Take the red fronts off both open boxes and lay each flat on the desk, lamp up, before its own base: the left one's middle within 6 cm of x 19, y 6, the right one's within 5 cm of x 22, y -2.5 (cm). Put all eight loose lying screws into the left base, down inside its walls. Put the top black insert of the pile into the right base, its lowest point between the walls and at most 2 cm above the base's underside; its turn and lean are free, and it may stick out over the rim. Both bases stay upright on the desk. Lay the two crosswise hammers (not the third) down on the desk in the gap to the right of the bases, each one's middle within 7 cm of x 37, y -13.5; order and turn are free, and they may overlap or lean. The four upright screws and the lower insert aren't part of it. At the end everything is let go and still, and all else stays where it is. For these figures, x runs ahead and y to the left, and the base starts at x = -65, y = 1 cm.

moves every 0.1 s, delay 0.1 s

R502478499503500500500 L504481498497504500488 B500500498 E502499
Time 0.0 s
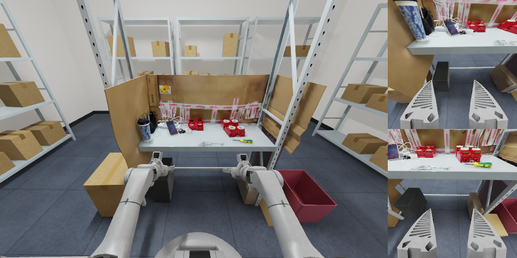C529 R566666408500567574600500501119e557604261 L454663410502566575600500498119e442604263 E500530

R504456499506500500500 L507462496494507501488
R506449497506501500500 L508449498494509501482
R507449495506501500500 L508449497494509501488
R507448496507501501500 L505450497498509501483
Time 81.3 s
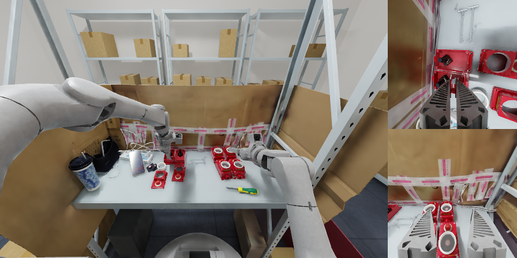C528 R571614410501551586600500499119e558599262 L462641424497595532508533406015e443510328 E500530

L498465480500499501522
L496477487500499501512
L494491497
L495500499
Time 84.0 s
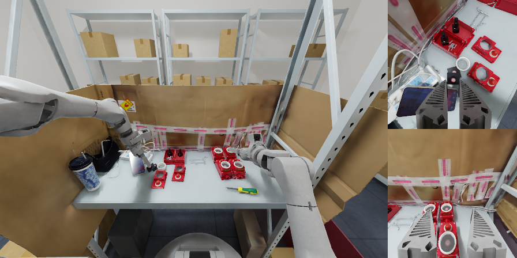C528 R571614410501551586600500499119e558599262 L434640403520597513558499418036e417509320 E500530

L506521500499503501500
L504511498
L502504500
L501502501
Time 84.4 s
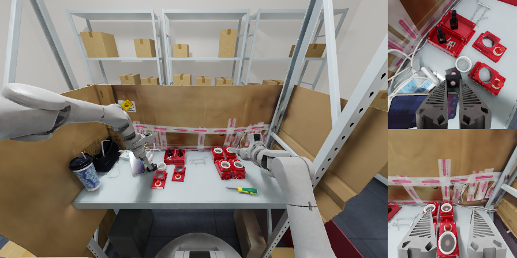C528 R571614410501551586600500499119e558599262 L435645404519598511555499417036e421513322 E500530

L500501501500500500471
L501500501500500500471
L501500501500500500490
L501500500499500500491
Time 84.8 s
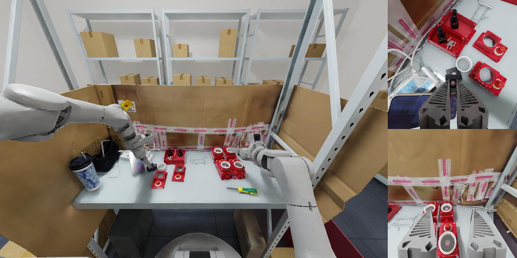C528 R571614410501551586600500499119e558599262 L435646404519598512555499417017e421513323 E500530

L500501500499500500491
L500501500500500500491
L499497499
L499493498
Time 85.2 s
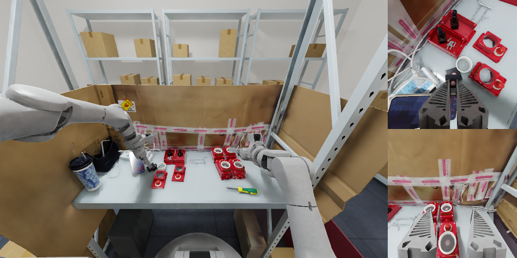C528 R571614410501551586600500499119e558599262 L436646404519597511555499417017e421513323 E500530

L495479498
L492467497
L494459499
L496458500
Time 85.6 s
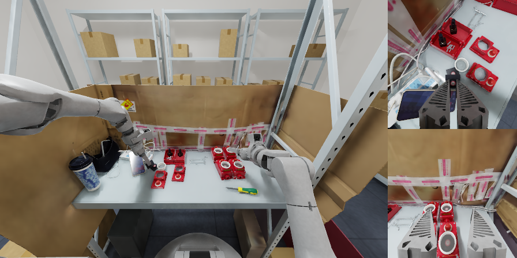C528 R571614410501551586600500499119e558599262 L435636403519597511555499416017e418507320 E500530

L497474500
L497491500
L497500498
L497501498
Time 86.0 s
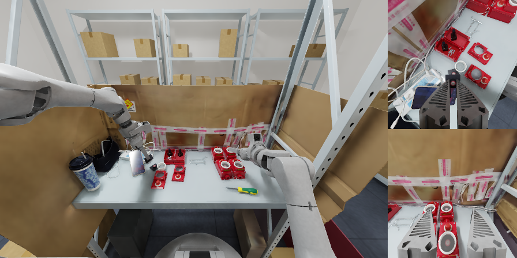C528 R571614410501551586600500499119e558599262 L435628404520597512555499416017e417502318 E500530

L497501498
L497501498
L498500499
hold
hold
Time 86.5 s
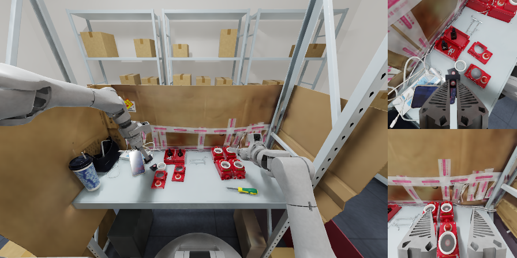C528 R571614410501551586600500499119e558599262 L435628403519597511555499417017e418502319 E500530

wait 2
L506503505501503503490e507501504
L524510518505512510490e526502513
L551516533510522518490e548505522
L581516540513530521490e564508523
L602514535515532519490e569511519
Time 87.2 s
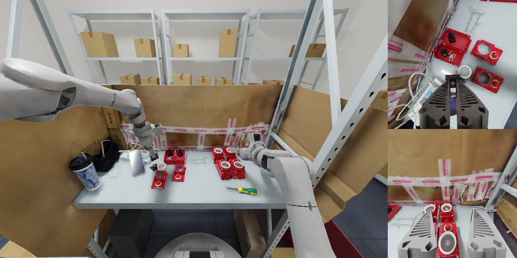C528 R571614410501551586600500499119e558599262 L445632413503598519535517408017e429502324 E500530

L601511525514529514490e562511511
L575507511509520508490e542508505
L535505501503509503490e519505502
L510503499
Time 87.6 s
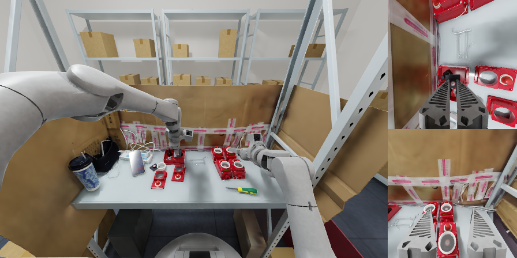C528 R571614410501551586600500498119e558599262 L477635423495593536500536407017e449505328 E500530

L503502499
L502501499
L502501499
L502501499
L502501499
L502501499
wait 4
L502511500
L501521500
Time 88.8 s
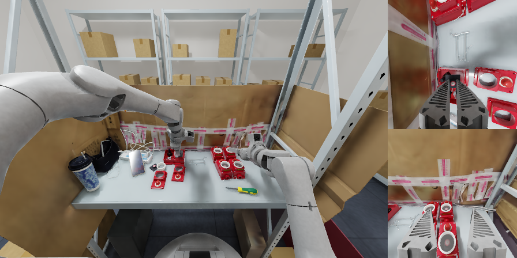C528 R571614410501551586600500499119e558599262 L478636422496593536498536407017e451506328 E500530

L500518501
L500510501
L500503502501500500514
L499500502501500500510
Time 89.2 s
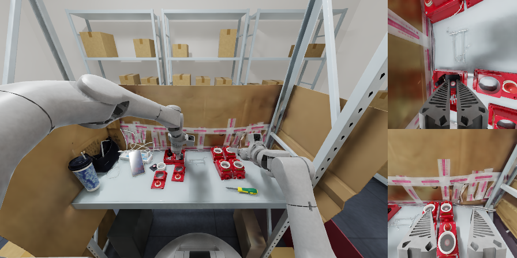C528 R571614410501551586600500499119e558599262 L479641422496593536499535407018e452510329 E500530

L499500501500499500507
hold
hold
hold
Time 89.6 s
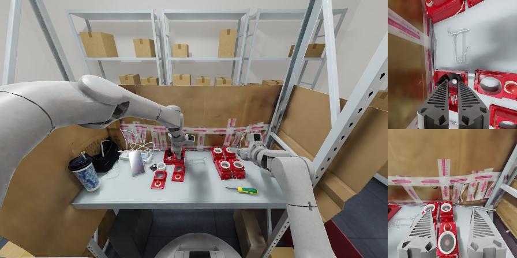C528 R571614410501551586600500499119e558599262 L479641422496593536499536407026e452510329 E500530

L499479495
L499459491
L499449485501500501517
L498451477501500501517
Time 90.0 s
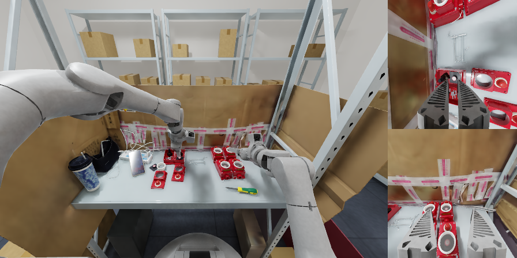C528 R571614410501551586600500499119e558599262 L479632418496594535499535406030e448502327 E500530

L498452474501500500526
L497453473501500500519
L497470486502500500509
L498488499
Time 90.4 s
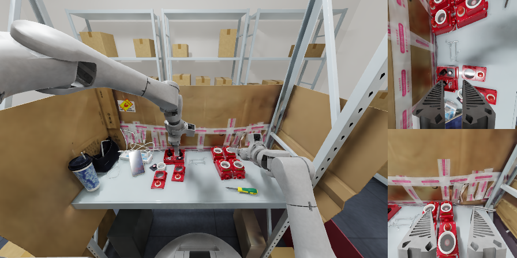C528 R571614410501551586600500499119e558599262 L479616407496594535498535406059e440488322 E500530

L498498501
hold
hold
hold
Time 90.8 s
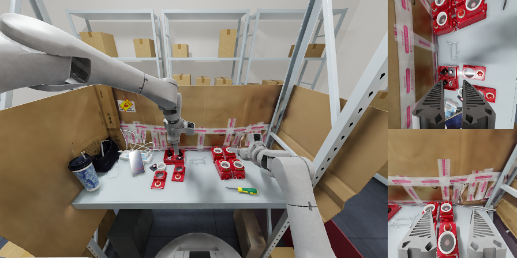C528 R571614410501551586600500499119e558599262 L479614407496593536498536407059e439486321 E500530

hold
hold
hold
hold
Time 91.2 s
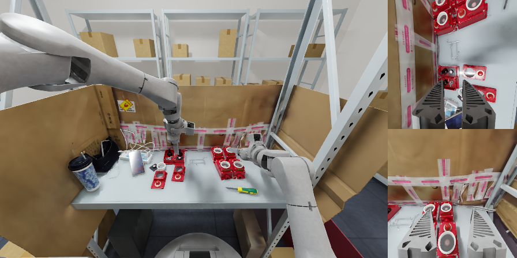C528 R571614410501551586600500499119e558599262 L478614407496593536499536407059e438486321 E500530

hold
hold
hold
hold
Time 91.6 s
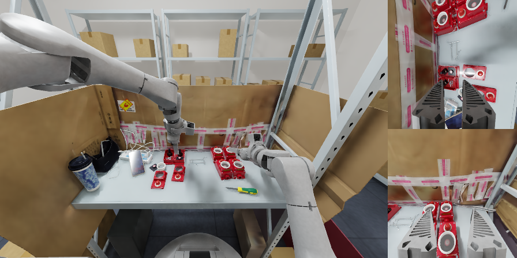C528 R571614410501551586600500499119e558599262 L478614407496593536499536407059e438486321 E500530

hold
hold
hold
hold
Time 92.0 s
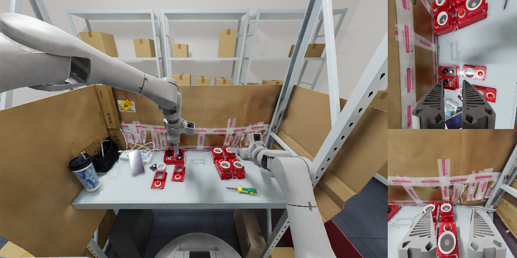C528 R571614410501551586600500499119e558599262 L478614407496593536499536407059e438486321 E500530

done
